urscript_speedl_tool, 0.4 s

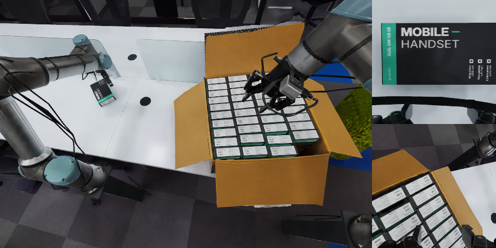R 173 470 324, -41 91 1, -82 -37 44, 63. L -594 809 804, 0 100 0, -55 0 84, 82. Camera 879, -8 87 49, 100 10 0

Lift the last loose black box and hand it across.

speedl(in_tool([0.039, 0.179, -0.021, -0.16, 0.22, -0.65]), a=5) # right
rq_move(47) # right
speedl(in_tool([0.000, 0.000, 0.000, 0.00, 0.00, 0.00]), a=5) # left
rq_move(17) # left
